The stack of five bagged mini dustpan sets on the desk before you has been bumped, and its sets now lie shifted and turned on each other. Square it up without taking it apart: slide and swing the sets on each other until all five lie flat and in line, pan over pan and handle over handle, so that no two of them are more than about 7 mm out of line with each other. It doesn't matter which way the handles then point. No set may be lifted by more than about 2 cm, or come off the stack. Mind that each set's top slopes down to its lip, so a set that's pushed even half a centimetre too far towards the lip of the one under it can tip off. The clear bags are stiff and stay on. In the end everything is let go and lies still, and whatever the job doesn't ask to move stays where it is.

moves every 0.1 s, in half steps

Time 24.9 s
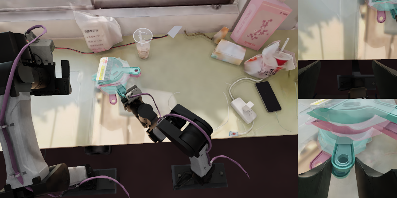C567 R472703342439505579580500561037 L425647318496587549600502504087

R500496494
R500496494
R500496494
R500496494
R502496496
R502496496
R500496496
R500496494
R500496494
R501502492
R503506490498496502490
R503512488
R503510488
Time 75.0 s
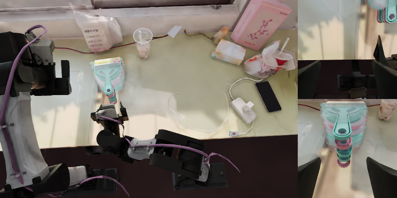C567 R461691323483504598599499517077 L425647318496587549600502504087

hold
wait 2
R502504502
R494502522500500500490
R485500543500500502490
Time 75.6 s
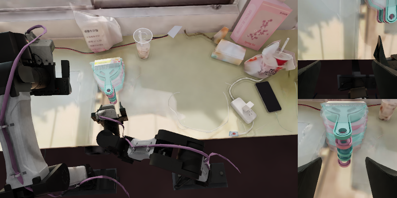C567 R461691323483504598598500517074 L425647318496587549600502504087

R480498559500498502494
R479492567
R481488561
R480490551
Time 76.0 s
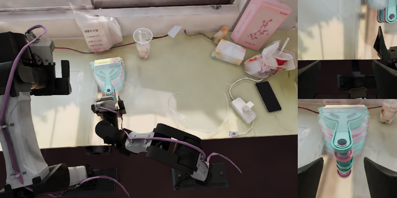C567 R459691332484504599599500516068 L425647318496587549600502504087

R483492539
R485494533
R488494531
R489494533
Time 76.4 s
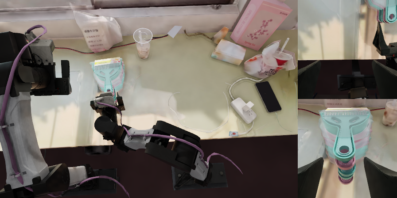C567 R458691334483505598598500517068 L425647318496587549600502504087

R489494533
R491494533
R494494526
R501492518
